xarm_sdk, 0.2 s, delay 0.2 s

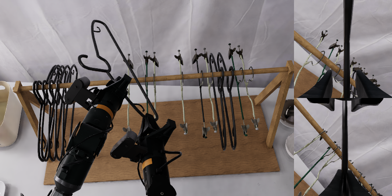R 377 83 420, 96 21 -16, 26 -61 75, 4. L 453 171 462, 91 -6 -40, 28 -62 73, 28. Camera 10 -1 1075, 55 12 -83, 10 -99 -8
right.set_servo_cartesian([376.9, 82.9, 419.7, 102.2, -40.3, 94.4])
right.set_gripper_position(33)
left.set_servo_cartesian([452.6, 170.7, 461.7, 118.8, -33.4, 69.4])
left.set_gripper_position(238)

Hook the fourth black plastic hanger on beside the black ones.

right.set_servo_cartesian([376.9, 82.8, 419.7, 102.3, -40.4, 94.3])
right.set_gripper_position(0)
left.set_servo_cartesian([457.1, 168.6, 462.7, 117.8, -33.7, 69.4])
left.set_gripper_position(141)
